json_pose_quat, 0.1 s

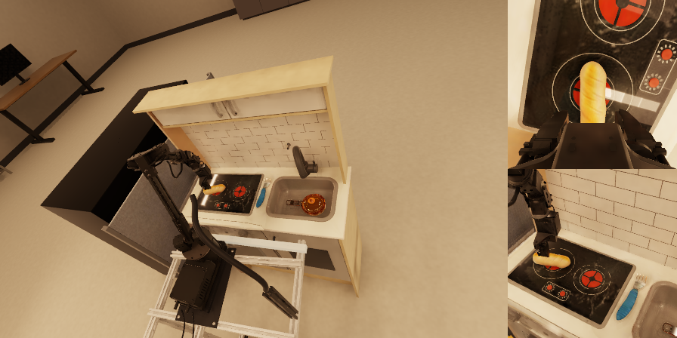R 290 149 130, 1 1 -100, -96 -28 -1, 47. Camera -208 -498 837, 56 45 -70, 27 -89 -36
{"arm": {"position": [0.290, 0.149, 0.130], "rotation": [0.007, -0.798, 0.602, -0.002], "gripper": 0.047}}

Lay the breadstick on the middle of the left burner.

{"arm": {"position": [0.277, 0.150, 0.158], "rotation": [0.003, -0.800, 0.600, -0.002], "gripper": 0.048}}
